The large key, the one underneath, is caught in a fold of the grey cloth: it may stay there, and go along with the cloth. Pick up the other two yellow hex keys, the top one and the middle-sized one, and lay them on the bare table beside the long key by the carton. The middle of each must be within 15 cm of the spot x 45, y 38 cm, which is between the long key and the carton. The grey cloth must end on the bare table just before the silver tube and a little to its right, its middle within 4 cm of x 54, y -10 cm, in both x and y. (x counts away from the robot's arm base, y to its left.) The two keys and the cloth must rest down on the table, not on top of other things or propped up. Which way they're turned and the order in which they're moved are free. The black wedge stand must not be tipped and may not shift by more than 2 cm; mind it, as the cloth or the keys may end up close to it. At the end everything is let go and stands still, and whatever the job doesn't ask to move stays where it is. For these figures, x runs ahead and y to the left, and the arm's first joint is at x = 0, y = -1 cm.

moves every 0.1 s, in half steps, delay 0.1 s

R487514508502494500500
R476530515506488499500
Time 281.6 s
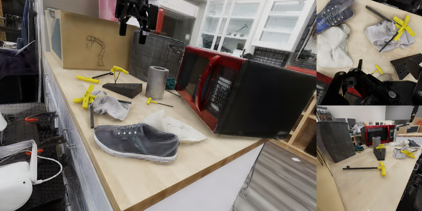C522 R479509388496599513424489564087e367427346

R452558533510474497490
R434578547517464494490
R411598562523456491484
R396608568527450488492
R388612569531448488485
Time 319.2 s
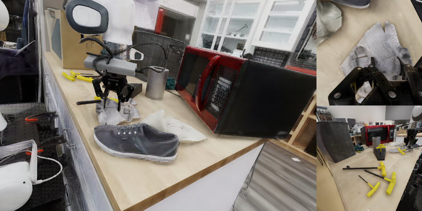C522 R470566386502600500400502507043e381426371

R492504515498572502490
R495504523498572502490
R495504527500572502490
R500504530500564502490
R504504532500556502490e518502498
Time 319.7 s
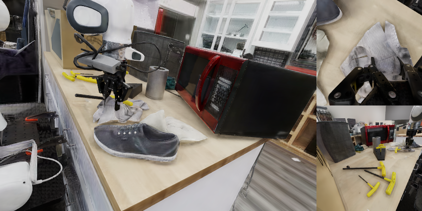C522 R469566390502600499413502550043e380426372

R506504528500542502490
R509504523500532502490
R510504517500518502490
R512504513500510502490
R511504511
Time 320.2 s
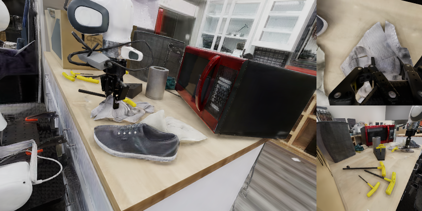C522 R468566393502600499427502569043e380426373

R511504511
R511504511
R511504511
R511506509
R507506507
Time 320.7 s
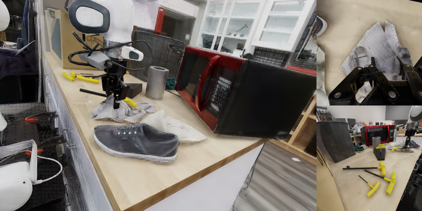C522 R469566393502600499428502569043e380426372

R505504505
R500504502
R498504498
R496504497
R496504497
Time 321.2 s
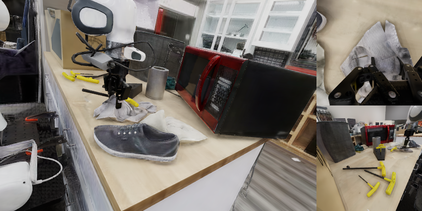C522 R470566395502600499428502569042e382426372

R496504497
R496504497
R494504497
R494504497
R494504497
R494504497500504502490
R494504497500506502490
R494504497500516502490
R494504499500524502490
R494504503500534502490
R497504508500540502490
R500504518500540502490
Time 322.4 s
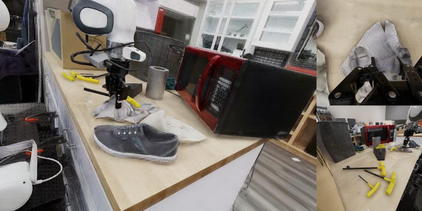C522 R471566395501600499439502580042e383426372

R506504528500538502490
R513504539500532502490
R518504546500526502490
R525504551501518504490
R527504555503512504490
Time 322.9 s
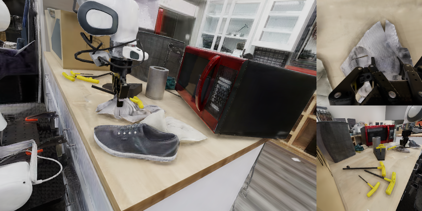C522 R473566401502600498456503590042e387427372

R530504559503506504490
R530504559
R525506553
R522508547
R515510536503498504490
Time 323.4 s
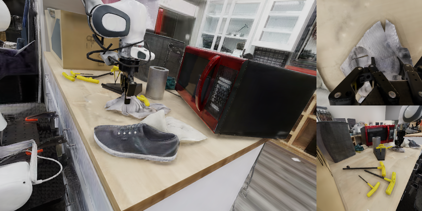C522 R479566410502600498458502591042e394428370

R510512529
R503514520
R496518515
R491516511
R491516509
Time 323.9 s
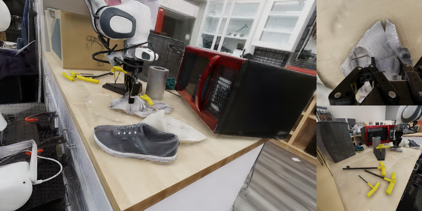C522 R481567413502600499458502591042e398429369

R489516509
R489516509
R489516508
R489516508
R489516508
R489516508
R487516508
R487516508
R487516508
R487516508
R487516508
R487508508
R485502508501496504490
R483500512501494504490
R480498515501492504490
R478498517501492504490
R476500519501490504490
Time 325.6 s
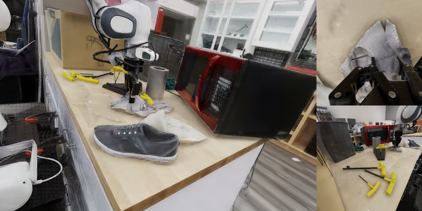C522 R481566414502600499457502590042e399429369

R478502515501490504490
R479502511501492504490
R481504507501492504490
R483504506501494504490
R483504506501494504540
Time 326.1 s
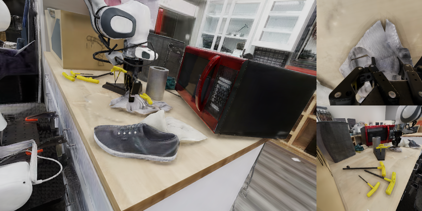C522 R481566415502600499456502590041e399429369

R483504506501494504540
R483504506501494504540
R484502504501494504538
R490498499498494502530
R493492495498496500521
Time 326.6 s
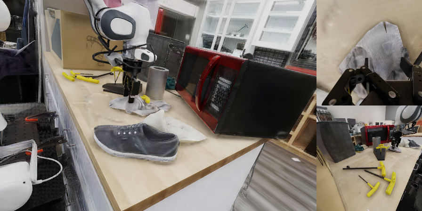C522 R479568417500600500454500589075e400429369

R499490492498498500512
R501488492
R503488492
R503488494
R503490494
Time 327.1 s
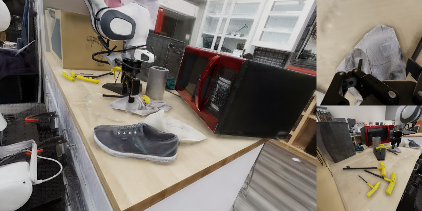C522 R478568417499600499453500588088e399429369

R503494496
hold
hold
hold
hold
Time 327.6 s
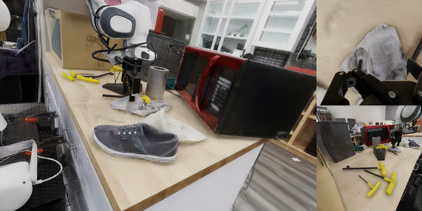C522 R479566416500600499453501588088e398429369

hold
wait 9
R500484502
R500464502
R496426501
R494390501
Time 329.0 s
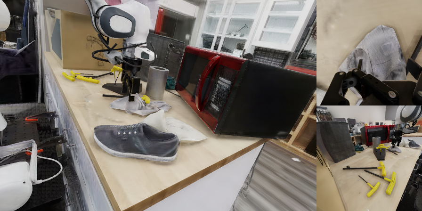C522 R478565416498600500454499589088e394428371

R472360500
R449344499497500494500
R433358495495500493500
R426378490495500491500
R436414486495500493500
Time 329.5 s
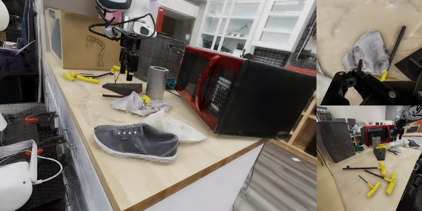C522 R472544418497600501454498589088e376426375

R447444481497500494500
R467472480
R484488482
R492498485
R494500489
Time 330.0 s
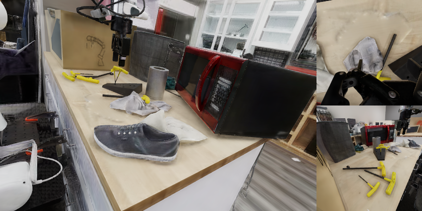C522 R465534417500600499454500589088e359428378

R497500490
R497500492
R497498494
R497498494
R499498496
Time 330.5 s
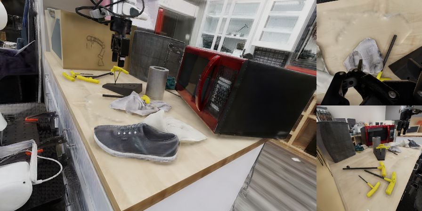C522 R464534417500600500454500589088e358428378

R499498496
hold
hold
hold
hold
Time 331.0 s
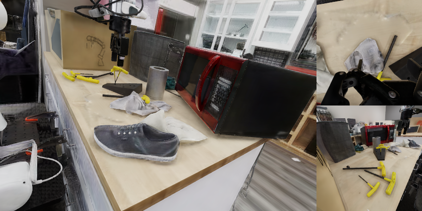C522 R464534416500600499454501589088e357428378

hold
hold
hold
hold
hold
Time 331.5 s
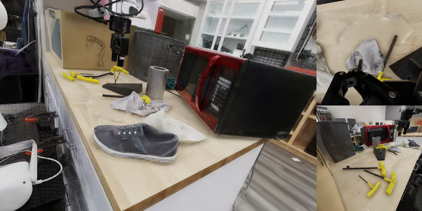C522 R464534416500600499454501589088e357428378

hold
hold
hold
hold
hold
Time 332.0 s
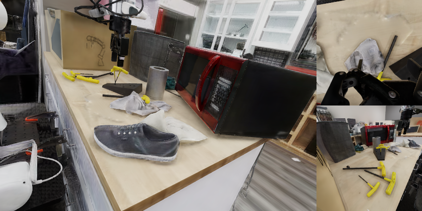C522 R464534416500600499454501589088e357428378

done
